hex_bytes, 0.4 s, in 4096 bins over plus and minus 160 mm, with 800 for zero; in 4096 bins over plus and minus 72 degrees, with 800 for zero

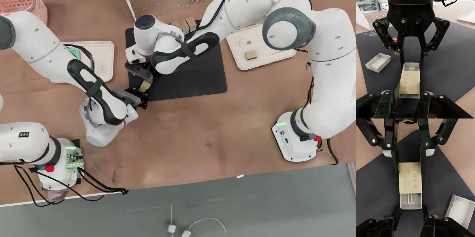R -143 1021 466, -7 99 -13, -89 0 45, 42. L -178 1019 397, 39 50 77, 89 0 -45, 37. Camera 1040, -1 97 25, 100 1 0

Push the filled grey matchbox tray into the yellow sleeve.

7A58067ED8047767FECB58007FB800800800800951
